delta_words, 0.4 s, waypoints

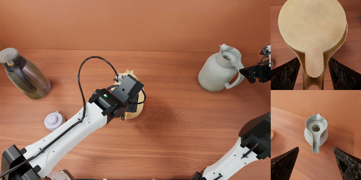R 495 570 438, -28 68 68, 93 0 37, 93. L -28 636 317, 8 84 54, 99 0 -15, 64. Camera 840, 2 87 50, 100 -2 0

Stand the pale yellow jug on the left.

R left 1 tipaway 0 open 1 L right 1 down 5 away 3 tipnear 1 close 1
